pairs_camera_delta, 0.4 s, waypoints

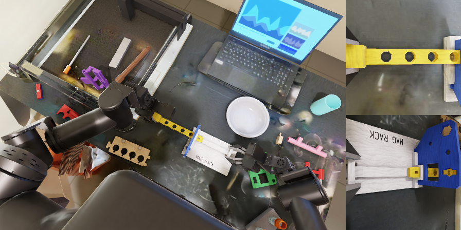R 234 156 860, -64 -9 76, 43 -87 25, 35. L -77 6 895, 22 37 90, -45 86 -24, 32. Camera 899, 0 -28 -96

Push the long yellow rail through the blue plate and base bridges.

R: rotation rx=+0.0 ry=-0.1 rz=+0.0 grip=-35 | L: position x=+38 y=+18 z=-5 rotation rx=-0.1 ry=+0.1 rz=+0.1 grip=-32
